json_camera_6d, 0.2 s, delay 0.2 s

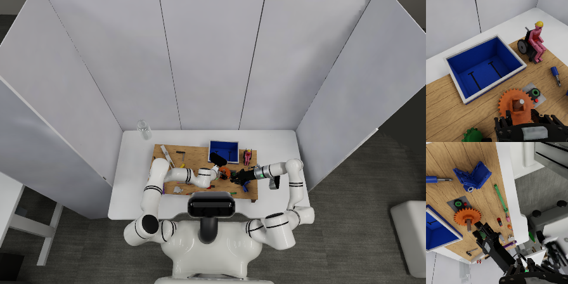R 103 190 1285, -79 27 55, -24 69 -68, 14. L 46 181 1452, 27 7 96, 83 49 -27, 42. Camera 1510, 2 -48 -87
{"right": {"position": [0.103, 0.190, 1.285], "rotation": [0.564, 0.669, 0.484, -0.240, 0.694, -0.679], "gripper": 0.014}, "left": {"position": [0.046, 0.181, 1.452], "rotation": [0.488, -0.870, -0.068, 0.831, 0.487, -0.270], "gripper": 0.042}}

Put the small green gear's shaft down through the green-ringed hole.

{"right": {"position": [0.103, 0.190, 1.285], "rotation": [0.565, 0.669, 0.484, -0.240, 0.694, -0.679], "gripper": 0.058}, "left": {"position": [0.015, 0.181, 1.441], "rotation": [0.477, -0.878, -0.030, 0.833, 0.463, -0.304], "gripper": 0.042}}
